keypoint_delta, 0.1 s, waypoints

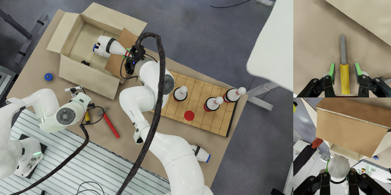R -98 1011 374, -45 67 58, -42 42 -81, 26. L -347 1238 160, -5 97 24, 98 0 22, 42. Camera 1262, -1 99 17, 100 1 0

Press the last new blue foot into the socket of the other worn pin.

R500501500488510479510488521 L470460530505500502495500498
